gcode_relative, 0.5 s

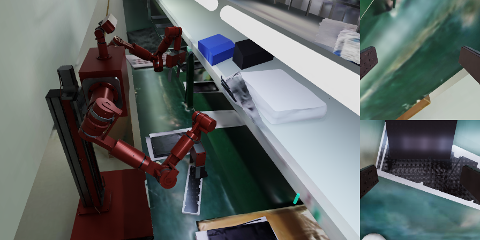R 376 -269 41, -1 0 -100, 9 -100 0, 93. L 359 410 212, -12 -3 -99, -64 -76 10, 94. Camera 184 -1124 925, 12 82 -56, 99 -14 0

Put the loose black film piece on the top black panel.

T1 G91 G1 X14.0 Y1.4 Z-3.5 A0.2 B0.1 C-1.0 S93.6
